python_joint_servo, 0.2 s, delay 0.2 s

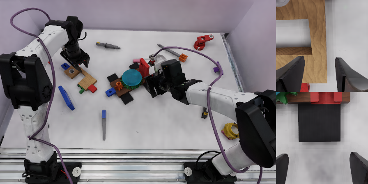R joints 28 98 52 2 -4 -4, 366 -100 50, 59 39 -71, 56 -83 0, 64. L joints -7 133 116 -65 -11 -55, 464 258 58, 16 17 -97, 76 -65 1, 34. Camera -2 3 704, 46 -3 -89, 0 -100 3
right.servo_j([0.487, 1.717, 0.904, 0.030, -0.068, -0.072])
right.gripper.move(0.064)
left.servo_j([-0.114, 2.315, 2.024, -1.137, -0.191, -0.961])
left.gripper.move(0.034)

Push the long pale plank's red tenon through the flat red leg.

right.gripper.move(0.065)
left.servo_j([-0.114, 2.308, 2.016, -1.133, -0.216, -0.969])
left.gripper.move(0.033)
